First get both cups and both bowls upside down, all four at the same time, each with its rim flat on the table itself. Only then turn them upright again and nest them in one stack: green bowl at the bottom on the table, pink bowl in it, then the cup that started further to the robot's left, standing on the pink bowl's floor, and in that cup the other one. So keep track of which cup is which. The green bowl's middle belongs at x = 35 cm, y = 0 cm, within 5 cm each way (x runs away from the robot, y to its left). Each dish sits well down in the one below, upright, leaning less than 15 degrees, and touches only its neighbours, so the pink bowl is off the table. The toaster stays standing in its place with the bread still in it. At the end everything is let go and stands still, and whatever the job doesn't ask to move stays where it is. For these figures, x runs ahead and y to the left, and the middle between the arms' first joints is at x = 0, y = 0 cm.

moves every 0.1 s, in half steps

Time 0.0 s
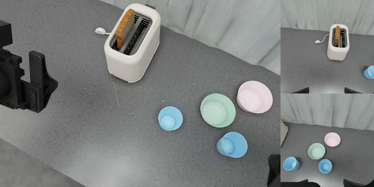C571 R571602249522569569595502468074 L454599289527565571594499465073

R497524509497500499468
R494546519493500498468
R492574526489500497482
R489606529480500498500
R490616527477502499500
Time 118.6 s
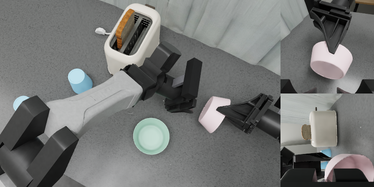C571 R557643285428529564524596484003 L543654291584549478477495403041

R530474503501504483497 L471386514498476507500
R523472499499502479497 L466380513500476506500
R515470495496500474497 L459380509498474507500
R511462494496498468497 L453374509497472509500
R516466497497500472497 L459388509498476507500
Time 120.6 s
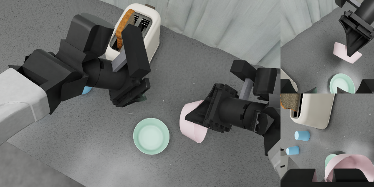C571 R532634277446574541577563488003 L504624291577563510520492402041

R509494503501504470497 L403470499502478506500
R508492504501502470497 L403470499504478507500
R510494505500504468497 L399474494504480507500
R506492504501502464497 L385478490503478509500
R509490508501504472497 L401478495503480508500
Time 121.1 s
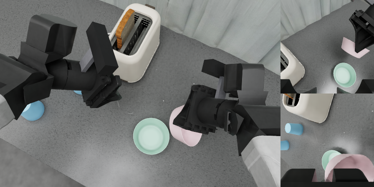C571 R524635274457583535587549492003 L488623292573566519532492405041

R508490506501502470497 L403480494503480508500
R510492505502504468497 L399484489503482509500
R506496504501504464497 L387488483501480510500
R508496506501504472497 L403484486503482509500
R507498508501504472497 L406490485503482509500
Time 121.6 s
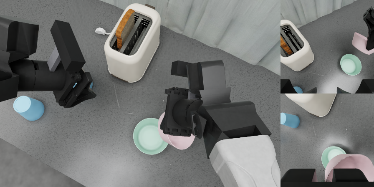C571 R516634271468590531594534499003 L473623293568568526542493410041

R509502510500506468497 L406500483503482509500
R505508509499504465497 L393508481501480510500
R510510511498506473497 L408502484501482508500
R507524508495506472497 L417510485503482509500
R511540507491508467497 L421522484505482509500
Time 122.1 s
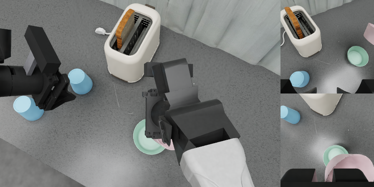C571 R510631270480593531598519506003 L460628292562572530551492414041

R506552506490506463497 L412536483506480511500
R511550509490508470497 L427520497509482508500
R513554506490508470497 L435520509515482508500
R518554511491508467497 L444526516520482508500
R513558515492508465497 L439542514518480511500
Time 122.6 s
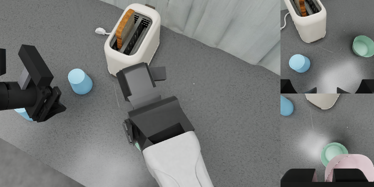C571 R505636268494596527599503511003 L450639288556576532559491419041

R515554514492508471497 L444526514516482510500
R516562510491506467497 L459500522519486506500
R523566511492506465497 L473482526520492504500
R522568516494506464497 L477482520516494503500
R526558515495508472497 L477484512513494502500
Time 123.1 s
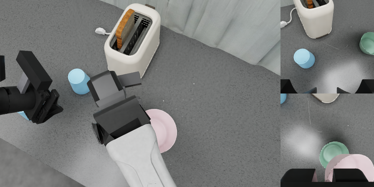C571 R500644267509597524598487517003 L447643289553577536562494422041

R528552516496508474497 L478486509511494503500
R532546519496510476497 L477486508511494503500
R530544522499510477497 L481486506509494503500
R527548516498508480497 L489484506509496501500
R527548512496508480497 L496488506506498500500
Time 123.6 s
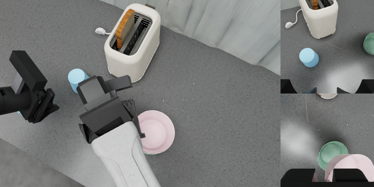C571 R500647266518596523595477520003 L444641290551575541564499423041

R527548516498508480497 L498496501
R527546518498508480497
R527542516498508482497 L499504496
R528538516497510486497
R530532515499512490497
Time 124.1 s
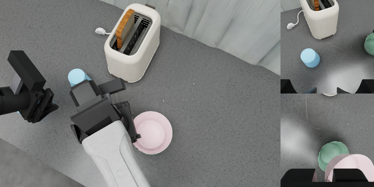C571 R499650266524595522593471522003 L444641290551575542564499423041

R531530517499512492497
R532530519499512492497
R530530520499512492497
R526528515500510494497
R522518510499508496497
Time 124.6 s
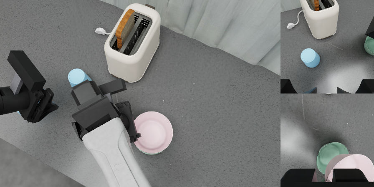C571 R500653267527594521593469520003 L444641290551575542564499423041

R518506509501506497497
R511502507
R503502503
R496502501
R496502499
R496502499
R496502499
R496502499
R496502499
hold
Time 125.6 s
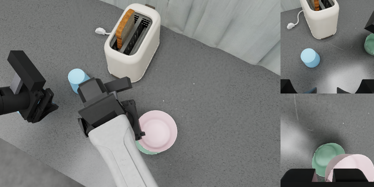C571 R503654268529593521593467518003 L444641290551575542564499424041

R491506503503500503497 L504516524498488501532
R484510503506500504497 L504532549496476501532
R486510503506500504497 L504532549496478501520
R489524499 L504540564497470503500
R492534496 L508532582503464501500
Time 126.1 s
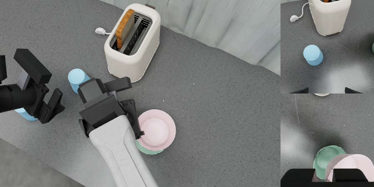C571 R502656269528593523593468516003 L443648294545578543572497431074

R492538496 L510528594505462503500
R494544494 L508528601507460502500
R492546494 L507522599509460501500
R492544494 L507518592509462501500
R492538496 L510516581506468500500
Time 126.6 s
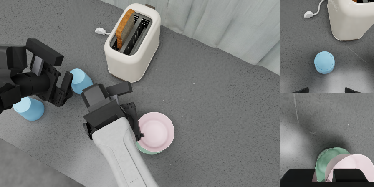C571 R502663269528593523593468516003 L444656306534580550584498446074

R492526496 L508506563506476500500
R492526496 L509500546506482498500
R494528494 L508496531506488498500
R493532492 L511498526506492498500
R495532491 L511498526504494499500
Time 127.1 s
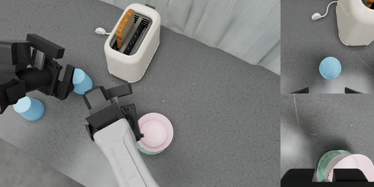C571 R502667270527593524594468516003 L443657310530579554588499452074

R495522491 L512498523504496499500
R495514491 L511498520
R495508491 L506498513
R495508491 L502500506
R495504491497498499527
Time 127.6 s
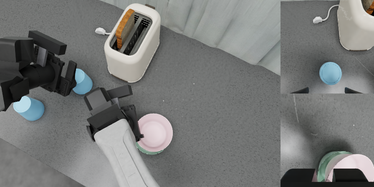C571 R502668269527593524594468516005 L445656313529578555589500454074

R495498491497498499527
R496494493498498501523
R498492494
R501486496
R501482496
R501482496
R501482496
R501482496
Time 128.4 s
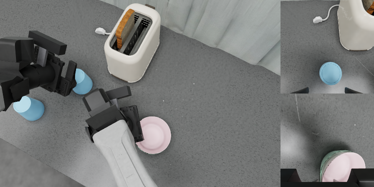C571 R501669269527593524593468517031 L445657313529578555589500454074

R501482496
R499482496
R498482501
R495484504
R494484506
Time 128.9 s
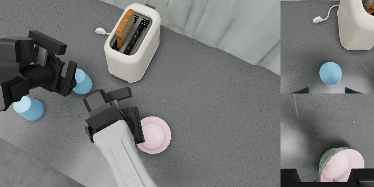C571 R502668267529593521593467517031 L445657313529578555589500454074

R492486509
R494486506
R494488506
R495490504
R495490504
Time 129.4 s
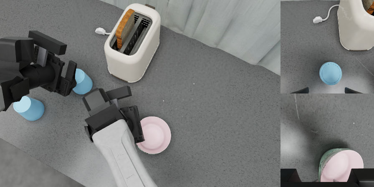C571 R502667268528593522593468517031 L445657313529578555589500454074

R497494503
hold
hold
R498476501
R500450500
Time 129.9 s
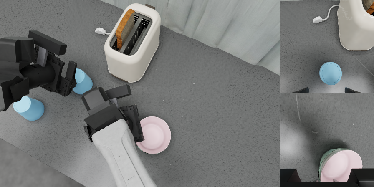C571 R501665269527593523593469517031 L445657313529578555589500454074

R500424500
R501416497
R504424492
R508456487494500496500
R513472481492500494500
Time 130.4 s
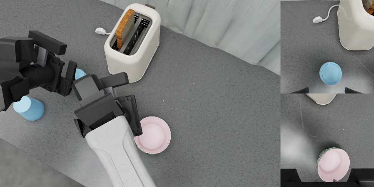C571 R500650271525593527594470516031 L445657313529578555589500454074

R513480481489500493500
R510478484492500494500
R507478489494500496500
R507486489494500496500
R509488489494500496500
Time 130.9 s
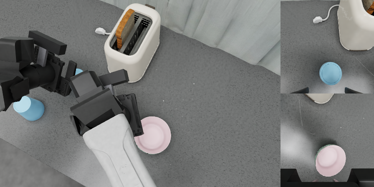C571 R500645270526593525594469516031 L445657313529578555589500454074

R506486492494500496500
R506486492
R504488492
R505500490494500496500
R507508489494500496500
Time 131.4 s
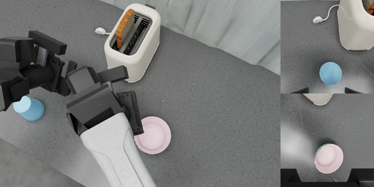C571 R500641270526593525594470516031 L445657313529578555589500454074

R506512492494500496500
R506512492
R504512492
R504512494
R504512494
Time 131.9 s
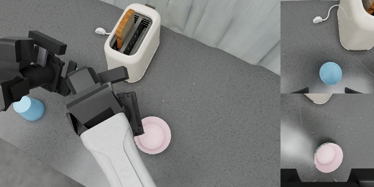C571 R501641269526593524594469516031 L445657313529578555589500454074

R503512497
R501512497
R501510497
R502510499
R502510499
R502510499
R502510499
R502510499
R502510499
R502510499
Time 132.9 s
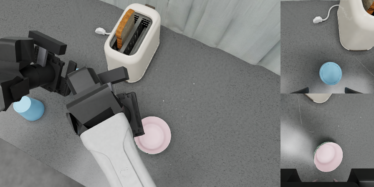C571 R501641269527593523594469517031 L445657313529578555589500454074

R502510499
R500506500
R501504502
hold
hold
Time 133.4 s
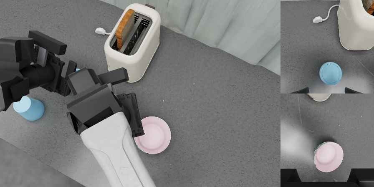C571 R501642269527594522593469517031 L445657313529578555589500454074

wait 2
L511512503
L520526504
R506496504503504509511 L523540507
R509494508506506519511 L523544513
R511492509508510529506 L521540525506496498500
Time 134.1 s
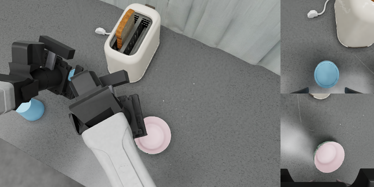C571 R502646267527594520594469517043 L447664312529580552588499452074

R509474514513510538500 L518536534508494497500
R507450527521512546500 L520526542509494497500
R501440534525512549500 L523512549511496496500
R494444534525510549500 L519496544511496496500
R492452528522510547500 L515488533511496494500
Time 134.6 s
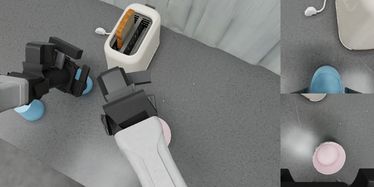C571 R506645269512597523599486508042 L450670317529580552588500452074

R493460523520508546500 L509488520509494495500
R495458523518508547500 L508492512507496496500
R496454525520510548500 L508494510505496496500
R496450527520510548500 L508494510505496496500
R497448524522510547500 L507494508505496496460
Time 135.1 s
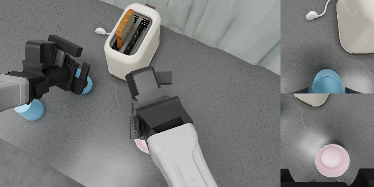C571 R508645270494596526600506502042 L450669318529579554588500453067

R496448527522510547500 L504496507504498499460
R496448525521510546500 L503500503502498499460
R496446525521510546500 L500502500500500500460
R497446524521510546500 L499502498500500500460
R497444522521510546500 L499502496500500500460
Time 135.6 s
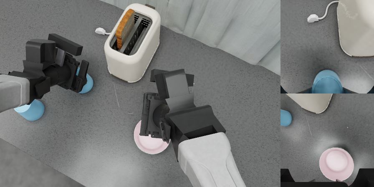C571 R511644272476592531596527495042 L451668319529578556589500454058

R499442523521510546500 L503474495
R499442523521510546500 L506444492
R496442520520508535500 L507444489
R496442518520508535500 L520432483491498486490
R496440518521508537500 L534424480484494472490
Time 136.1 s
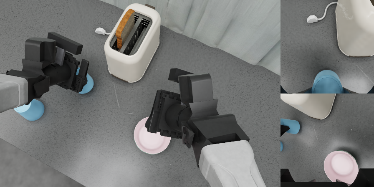C571 R512643274462585537589544490042 L452665318530578554589497455058

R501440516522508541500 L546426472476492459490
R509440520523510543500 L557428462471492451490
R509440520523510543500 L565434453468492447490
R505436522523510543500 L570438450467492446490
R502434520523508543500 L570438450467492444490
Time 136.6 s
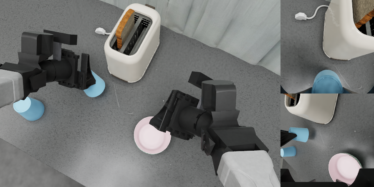C571 R514643275450574544578561485042 L462659313546576545588468464058

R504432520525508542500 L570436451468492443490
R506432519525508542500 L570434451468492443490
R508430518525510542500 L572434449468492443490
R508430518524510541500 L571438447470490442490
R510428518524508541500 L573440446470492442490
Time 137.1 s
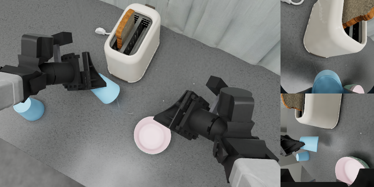C571 R516641277440560552562577482042 L473655306564568536576438482058

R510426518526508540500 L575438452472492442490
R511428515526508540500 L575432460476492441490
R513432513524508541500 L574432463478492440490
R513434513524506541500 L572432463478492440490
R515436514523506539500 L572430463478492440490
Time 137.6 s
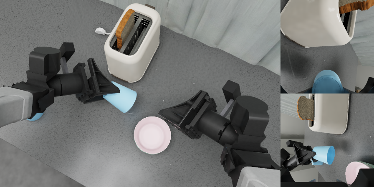C571 R519636280434542562543589485042 L486651298579552532554416502058

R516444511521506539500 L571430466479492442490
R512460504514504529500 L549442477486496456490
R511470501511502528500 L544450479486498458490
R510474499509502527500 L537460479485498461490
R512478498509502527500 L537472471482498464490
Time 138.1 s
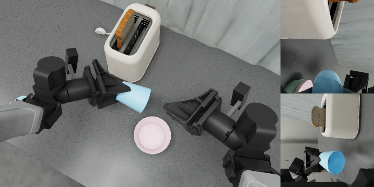C571 R520632283431527567527596490042 L495643295588534534531406513058

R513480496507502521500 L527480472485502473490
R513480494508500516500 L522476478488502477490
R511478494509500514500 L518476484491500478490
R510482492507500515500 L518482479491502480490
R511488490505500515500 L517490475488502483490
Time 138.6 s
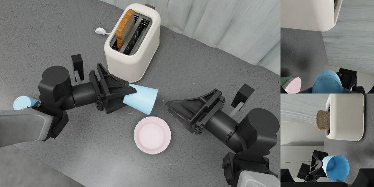C571 R521630284431519570519598492042 L500640293591524534518404520058

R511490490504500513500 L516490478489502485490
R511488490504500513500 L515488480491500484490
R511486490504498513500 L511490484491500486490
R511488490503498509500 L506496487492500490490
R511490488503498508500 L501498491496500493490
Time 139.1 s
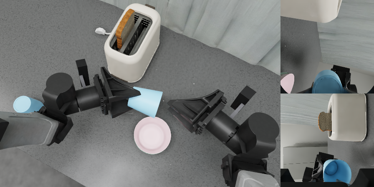C571 R522630285432515571513599493042 L503639291593518533510404524058

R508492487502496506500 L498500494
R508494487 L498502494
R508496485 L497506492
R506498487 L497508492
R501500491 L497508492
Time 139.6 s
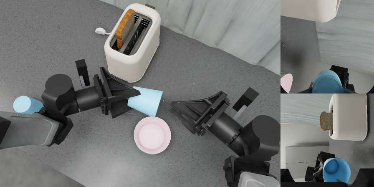C571 R523629283431513571511599493042 L503638290593517533509403525058

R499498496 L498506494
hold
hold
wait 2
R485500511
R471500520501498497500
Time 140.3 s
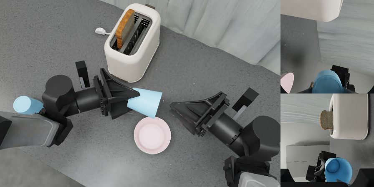C571 R523629283430512570511599493042 L503639290593517533509404525058

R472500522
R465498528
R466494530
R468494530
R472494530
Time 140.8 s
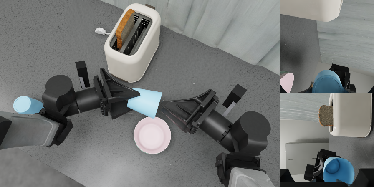C571 R517630284427513568511599494042 L503639290593517533509404525058

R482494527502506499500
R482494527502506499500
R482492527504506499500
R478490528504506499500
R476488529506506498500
